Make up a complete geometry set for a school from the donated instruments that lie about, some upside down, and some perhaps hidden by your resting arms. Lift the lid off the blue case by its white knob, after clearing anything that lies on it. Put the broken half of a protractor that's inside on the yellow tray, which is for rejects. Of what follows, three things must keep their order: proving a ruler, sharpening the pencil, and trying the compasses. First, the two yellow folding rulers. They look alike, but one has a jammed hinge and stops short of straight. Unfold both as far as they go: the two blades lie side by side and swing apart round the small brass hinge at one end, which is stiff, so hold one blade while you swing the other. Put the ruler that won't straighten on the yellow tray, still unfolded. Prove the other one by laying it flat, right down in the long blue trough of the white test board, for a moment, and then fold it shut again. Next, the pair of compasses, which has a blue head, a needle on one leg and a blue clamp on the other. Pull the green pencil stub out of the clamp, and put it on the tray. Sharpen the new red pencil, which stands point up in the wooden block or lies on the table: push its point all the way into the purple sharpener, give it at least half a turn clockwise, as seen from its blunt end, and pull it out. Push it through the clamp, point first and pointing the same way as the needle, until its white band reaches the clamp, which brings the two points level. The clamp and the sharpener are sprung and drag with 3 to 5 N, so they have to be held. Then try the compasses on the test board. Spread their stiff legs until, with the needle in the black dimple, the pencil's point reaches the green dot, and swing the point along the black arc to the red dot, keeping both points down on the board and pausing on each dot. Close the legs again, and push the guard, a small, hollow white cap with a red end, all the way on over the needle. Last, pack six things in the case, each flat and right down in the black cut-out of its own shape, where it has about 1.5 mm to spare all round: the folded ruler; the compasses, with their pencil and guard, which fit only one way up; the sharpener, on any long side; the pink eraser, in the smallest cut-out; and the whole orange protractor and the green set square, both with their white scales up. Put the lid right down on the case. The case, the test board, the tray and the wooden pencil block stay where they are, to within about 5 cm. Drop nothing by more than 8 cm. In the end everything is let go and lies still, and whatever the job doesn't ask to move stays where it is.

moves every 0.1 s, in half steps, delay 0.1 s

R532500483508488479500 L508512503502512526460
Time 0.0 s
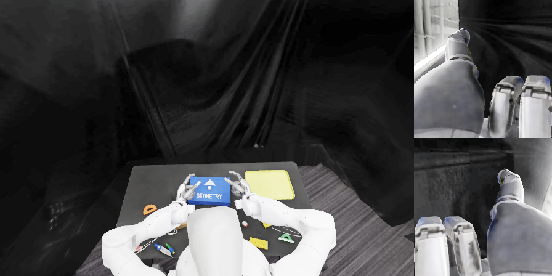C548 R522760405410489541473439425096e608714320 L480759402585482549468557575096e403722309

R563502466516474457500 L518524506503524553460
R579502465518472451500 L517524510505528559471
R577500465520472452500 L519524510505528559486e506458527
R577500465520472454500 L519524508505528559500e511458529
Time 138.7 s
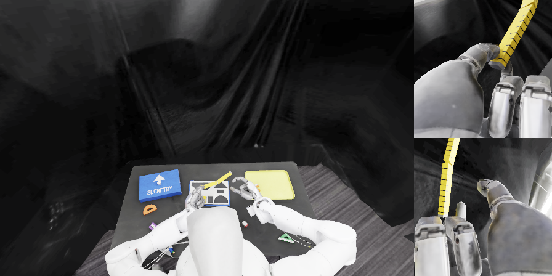C548 R529752390404513526472483406034e619711308 L487762395568469566492587549008e407738298

R474492476537484443500
R466494475537484445500
R460494474539484445500
R454496476539484443500
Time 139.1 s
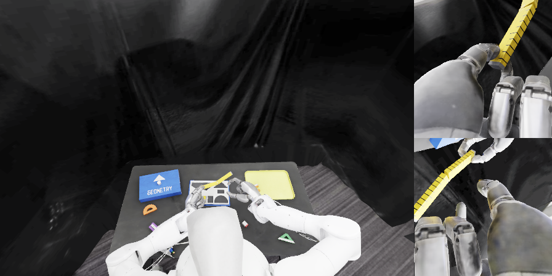C548 R522751384415547524485522404034e619704310 L487762395568469566492587549008e407740296

R452498476539484443500e488484523 Le507516485
R446500473539484443500e482488526 Le507516485
R444502475539486443500
R467500485521490470500 L497490466498504504494
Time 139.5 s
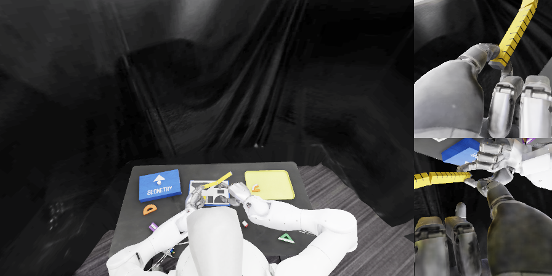C548 R511751378439571534513551415034e616700315 L487762395568469566492587549008e407741293

R492498495504496496500 L494480431497506508494
L491482423497508510494
L491480425497508510494
L494490459497504508494
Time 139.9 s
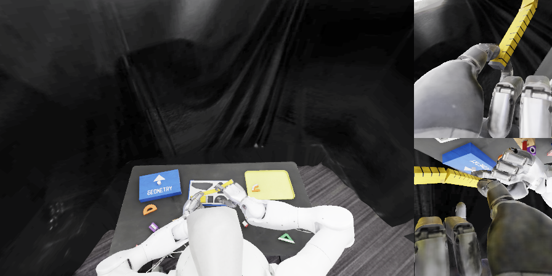C548 R509751377443574536519555418034e615698318 L487758381573474563490587548008e401737288

L497498492e499506484
Le505512488
hold
hold
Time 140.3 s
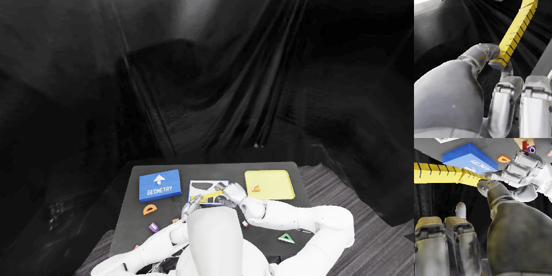C548 R509751377443574536519555418034e615698318 L486758378574476563488588547008e398736285

hold
hold
hold
hold
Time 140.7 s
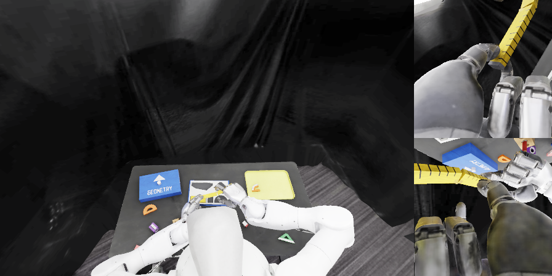C548 R509751377443574536519555418034e615699318 L486758378574476563488587547008e398736285

hold
R491512507
R483526514498502500500
R479528512
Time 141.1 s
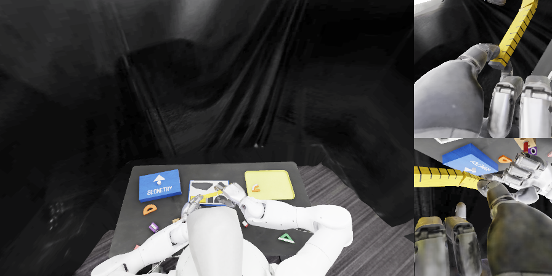C548 R508752378443574536519555418034e614699319 L486758378574476563488587547008e398736284

R479524510
R485516507
R490510505e494520501
R493506505e498520496
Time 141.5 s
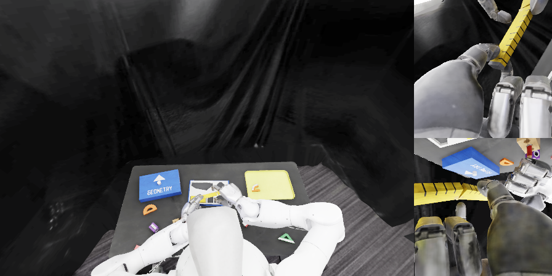C548 R504757380443574536518554418034e609702323 L486758378574476563488587547008e398736284

R496504502
hold
hold
hold
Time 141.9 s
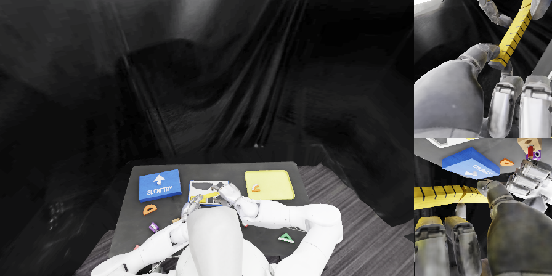C548 R503758380443574536518554418034e609705322 L486758378574476563488587547008e398736284

hold
R500500500500500500464
R500500500500500500464
R500502500500500500485
R500502500500500500485
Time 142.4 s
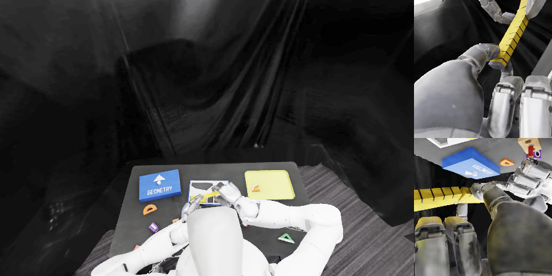C548 R503758381443574536518554418017e609705322 L486758378574476563488587547008e398736284

R500500500500500500485
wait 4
L500500500500500498518
L500500500500500498518
L500500500500500500512
hold
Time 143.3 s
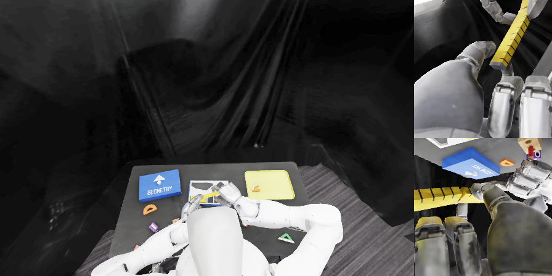C548 R503758381443574536518554418017e609705323 L486757378574476563489587547020e398736284

hold
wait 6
L487504489
L474508478
L468510475
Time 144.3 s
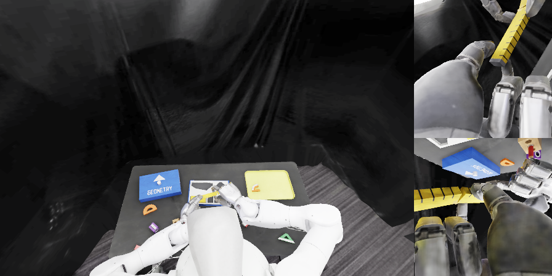C548 R503758381443574536518554418017e609705322 L484758376574476562489587547021e397735283

L466510475
R544520520492516501490 L481506486
R589538540484530505490e529514464 L496502498
R604544546482534504490e532514461 Le505510488
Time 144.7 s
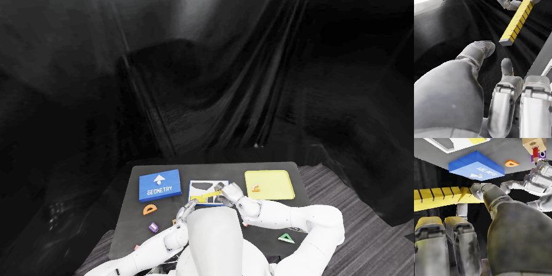C548 R510761384445575537511551414017e611705320 L479760373574476563488587547021e394732279

R603544543482534504490 Le505512486
R600542545481536506490
R600542545481536506490 L502498502
R601542543482536504490
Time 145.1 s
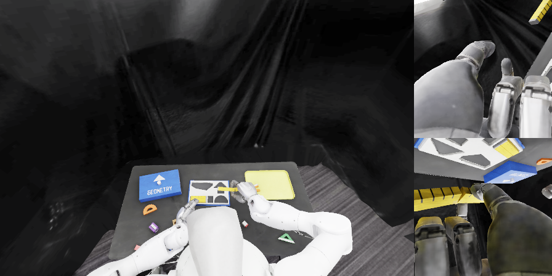C548 R532771393452578540485537408017e616707314 L480760373574476562489587547021e394733278

R601542543482534504490
R600542545482534504490
R598542545482534504490
R599542543479534506490 L502500500
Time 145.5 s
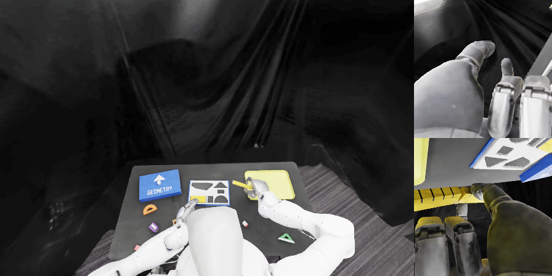C548 R555780403460583540459523412017e617708312 L480760373574476563489587547021e394734278

R599542543479534506490 Le507510491
R597542543482534504490 L502500502e507510491
R597542543482534504490
R585542540484530505490
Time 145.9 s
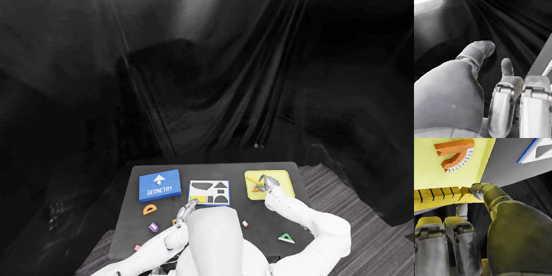C548 R577790413467587537436508424017e615711314 L480760373574476562489587547021e395735277

R573540535486526505490
R540548520492514503490 L502498502
R509554507
R498532500e483508514
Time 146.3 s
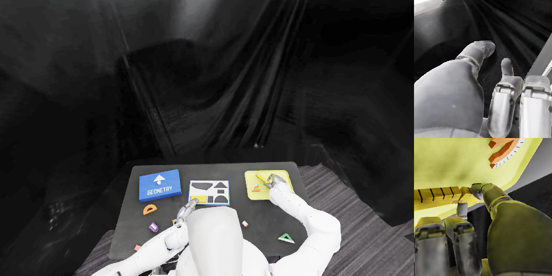C548 R590798419471589534425501434017e610715318 L480760373574476563489587547021e395735277

R498506500e495494510
R500496504
hold
hold
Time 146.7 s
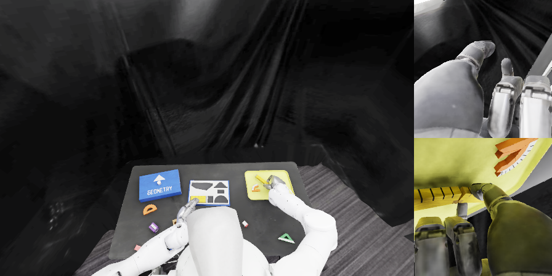C548 R590802419471589534425500434017e608716319 L480759373574476563489587547021e395735277

R498502500
R498506500
R500508500
R500508500
R498508500500502500490
R498508500
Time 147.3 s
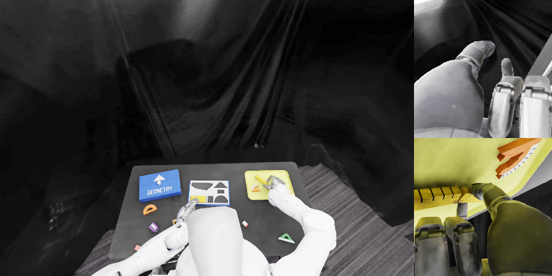C548 R590803419470589534425500434017e607717320 L480759373574476563489587547021e395735277

R500506500
R500504500
R498506500
R500504500
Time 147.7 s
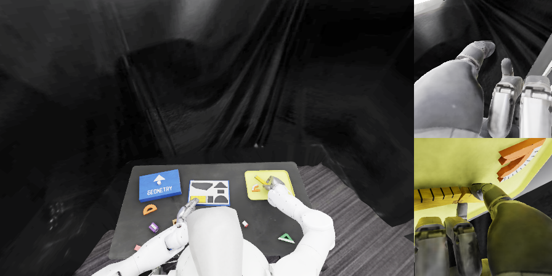C548 R590805419471589534424500434017e606717320 L480759373574476563489587547021e395735277

hold
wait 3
R500500500500500502514
R500500500500500502512
R500500500500500500509
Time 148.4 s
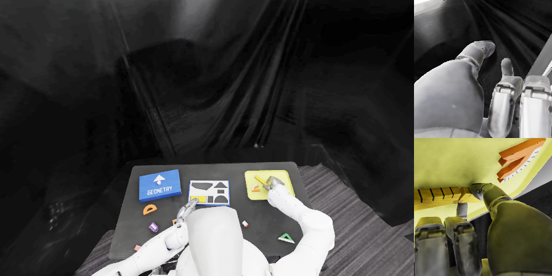C548 R590805419470589534424500434020e606718320 L480759373574476563489587547021e395735277

hold
hold
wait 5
R500486500 L484504480512518521535
R500472500 L468506459524536544535
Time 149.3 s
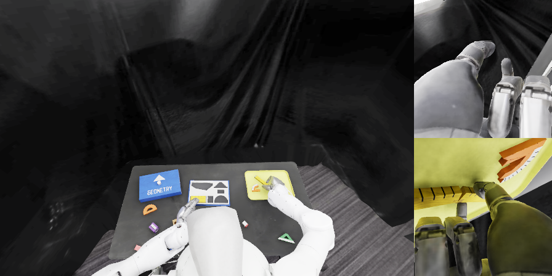C548 R589805419470589534425500434024e606717320 L480760372577477560487586549030e394733276

R502478500 L458508454528540551516
R502490500 L460508454528542549500
R502494500 L460512454528542551500
R500496500 L460514454528540551500
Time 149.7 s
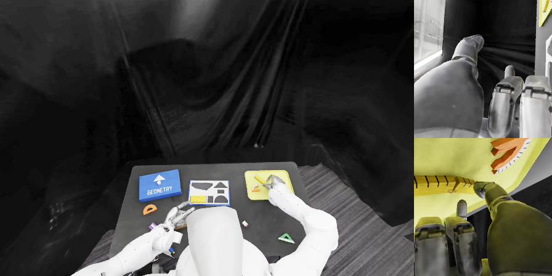C548 R590801419470589534424500434024e608715319 L472761362595500530478566572055e385718274

R500496500 L460516456526540549500
R500494500 L462518456526540549500
R502494500 L462522454528540549500
R502494500 L460526454528542549500
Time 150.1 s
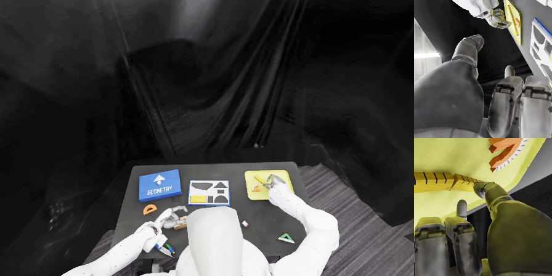C548 R589800419470589534424500434024e609714319 L464765352594534503482541590055e382706270

R500494500 L462530454528542549500
R500492500e501484506 L462532454528540549500
R502492500e501484506 L462536454528540549500
R500490502 L464540455528540549500
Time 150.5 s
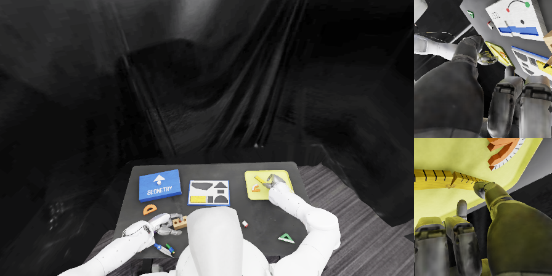C548 R590799419470589534424500435024e609713320 L457771343576564488499519598055e380700267

R500494500 L464542455526540549500
R502494500 L464546453526540549500
R500494500 L464550453526542549500
R500496500 L464550455526542549500
